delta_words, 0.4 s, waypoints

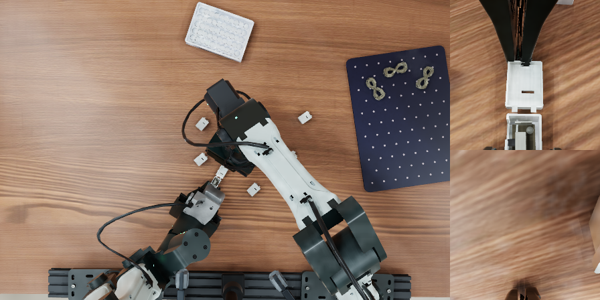R -6 879 -27, -23 91 -35, 84 0 -54, 4. L -38 878 -86, 42 60 68, 85 -1 -53, 15. Camera 894, -1 100 0, 100 1 0

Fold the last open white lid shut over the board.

R left 8 up 36 near 15 tipnear 1 ccw 1 tipleft 1 close 1 L close 10
